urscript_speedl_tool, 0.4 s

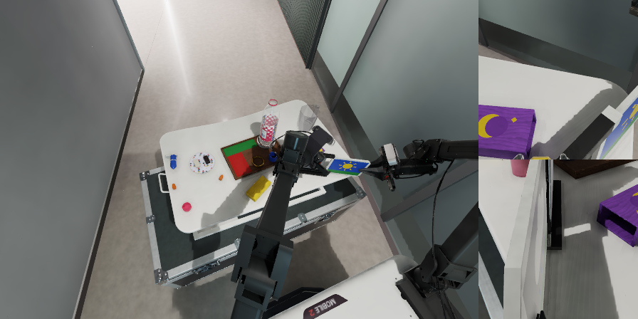R 445 650 400, -93 35 15, 16 0 99, 5. L 270 576 426, 74 41 54, 59 1 -81, 18. Camera 709, 0 83 56, 100 0 0

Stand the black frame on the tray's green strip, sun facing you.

speedl(in_tool([0.010, 0.001, 0.024, 0.00, 0.00, 0.00]), a=5) # right
rq_move(255) # right
speedl(in_tool([0.002, -0.001, -0.001, 0.00, 0.00, 0.00]), a=5) # left
rq_move(254) # left
